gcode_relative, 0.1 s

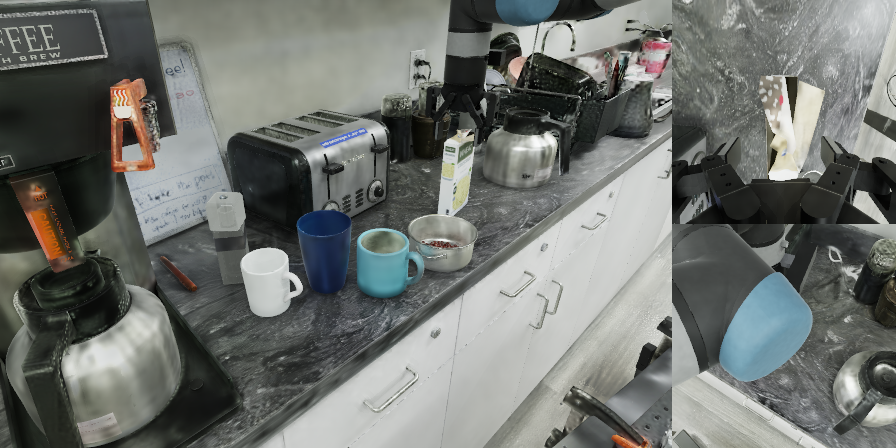R 608 11 169, 0 0 -100, -94 -35 0, 72. Camera 37 636 438, 75 -44 -49, -52 -85 -3

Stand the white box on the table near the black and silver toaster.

G91 G1 X-5.9 Y11.6 Z9.6 A0.0 B0.0 C0.0 S72.4
